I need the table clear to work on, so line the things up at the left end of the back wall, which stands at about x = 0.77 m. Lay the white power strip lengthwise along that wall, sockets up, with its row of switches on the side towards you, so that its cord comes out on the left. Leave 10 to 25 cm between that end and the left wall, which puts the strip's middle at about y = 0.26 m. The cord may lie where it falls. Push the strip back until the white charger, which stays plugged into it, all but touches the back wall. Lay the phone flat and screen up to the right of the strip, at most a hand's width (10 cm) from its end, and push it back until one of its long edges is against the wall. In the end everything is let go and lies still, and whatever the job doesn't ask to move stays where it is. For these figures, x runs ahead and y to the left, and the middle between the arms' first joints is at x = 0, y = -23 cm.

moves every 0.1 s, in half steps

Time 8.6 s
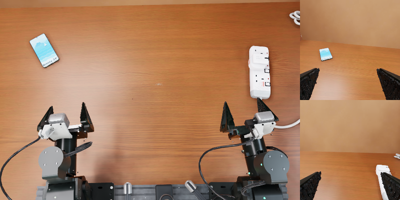C570 R562665308488498599599505512089 L437672309490510599599496510088

R504504505494502499500 L496502508497498500500
R510506510490504497500 L491504514494496499500
R515510516484508495500 L487508520490494497500
R519500518484510495500 L483504520490494497500
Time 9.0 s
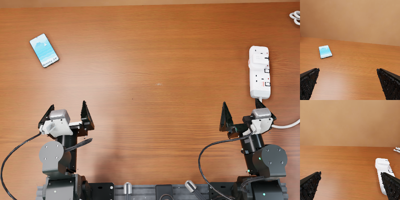C570 R563671310490509599599504510089 L436675312490516598599496511088

R527488525481512494500 L469502539486488495500
R540482533477516493500 L459498559484484495500
R546486541471518492500 L447502583474480492500
R545490543468516491500 L437504595469476489500
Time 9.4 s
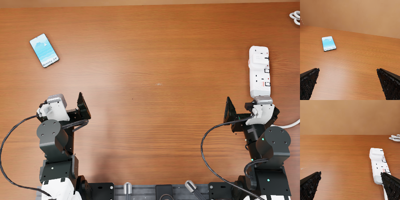C570 R568675315497529596600503502089 L430681321484533593598495519088

R545494546466516491500 L428502607470476487500
R548496547464514492500 L425498612473476488500
R550494550464514492500 L424496615473476488500
R550492553465512494500 L426500614472478489500
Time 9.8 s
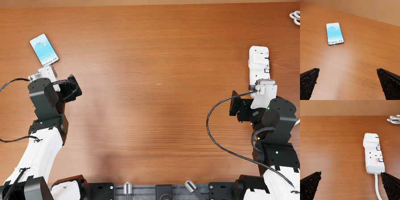C570 R575680321504555583600500495089 L420688338478557579595494531088

R549492555465510494500 L424500615472478489500
R549494555466510495500 L423500616472478489500
R552498556465508497500 L422500619472480489500
R552492559466508495500 L421502620474480489500
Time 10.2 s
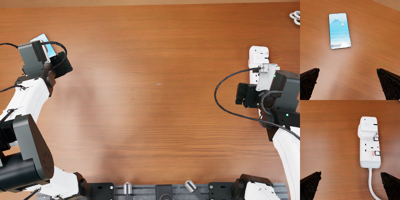C570 R581686327507577564600499491089 L409694356477577559591495541088

R553496560465506497500 L421502620476482491500
R551498561466506498500 L423506616474482492500
R554500562466504501500 L430504606478484494500
R554502562466504501500 L435502597484484495500
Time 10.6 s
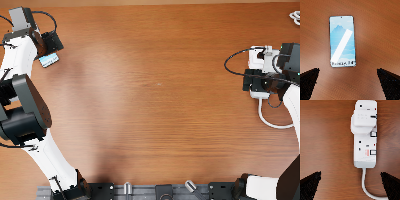C570 R588690334506592540599499489089 L400698372480590539588498548088

R553504563468502501500 L449496571490488497500
R550504560470500503500 L457492555497490500500
R543502550477500503500 L467490535500492503500
R537498545484500499500 L470492530500492503500
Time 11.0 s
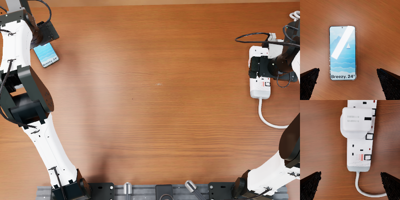C570 R594693341502598519599501488089 L395699380481592533586499551088

R528496537489500498500 L474496525500492503500
R527496532492500499500 L474500525498494501500
R524496525 L476500515500494503500
R519494518 L478498511502494503500
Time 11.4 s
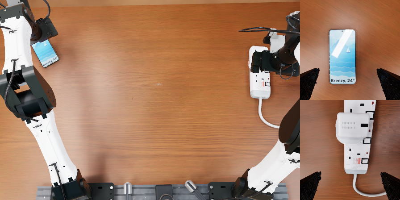C570 R596694344500599513599501488089 L394700382481593531586500552088

R514490515 L482494506502494503500
R511490514 L483492508502496503500
R512492513 L484496505502496503500
R509496508 L484500505
